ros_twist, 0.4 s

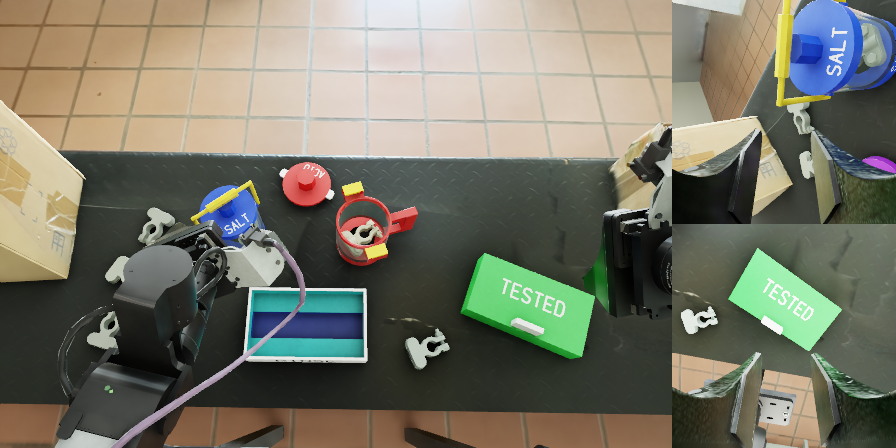R 234 -269 237, 51 11 -85, 20 -98 0, 40. L 299 228 152, 86 0 -50, -45 -44 -78, 40. Camera 102 30 702, 38 1 -93, 1 -100 0

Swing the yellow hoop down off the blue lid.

right_twist: {linear: {x: 0.000, y: 0.000, z: 0.000}, angular: {x: 0.00, y: 0.00, z: 0.00}}
right_gripper: {position: 0.040}
left_twist: {linear: {x: -0.002, y: 0.010, z: -0.002}, angular: {x: 0.00, y: 0.00, z: 0.02}}
left_gripper: {position: 0.040}
